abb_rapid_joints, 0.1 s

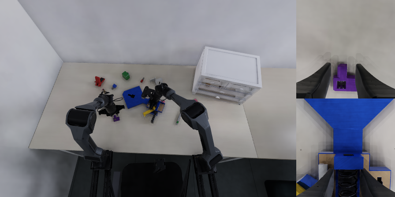R joints 29 128 -94 12 48 -41, 373 12 37, 9 24 -97, 94 -35 0, 32. L joints -10 104 -47 -1 38 -23, 279 265 28, 1 0 -100, 31 -95 0, 30. Camera -93 13 992, 46 2 -89, 3 -100 -1
T_ROB_R: MoveAbsJ [28.8,128.1,-93.8,11.8,47.6,-40.9], vmax, fine, tool0;
T_ROB_R: g_MoveTo 31.8;
T_ROB_L: MoveAbsJ [-9.9,103.7,-47.1,-0.5,37.8,-23.1], vmax, fine, tool0;
T_ROB_L: g_MoveTo 29.9;

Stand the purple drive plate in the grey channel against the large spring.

T_ROB_R: g_MoveTo 32.0;
T_ROB_L: MoveAbsJ [-9.9,104.8,-45.9,-0.7,35.9,-22.6], vmax, fine, tool0;
T_ROB_L: g_MoveTo 30.7;
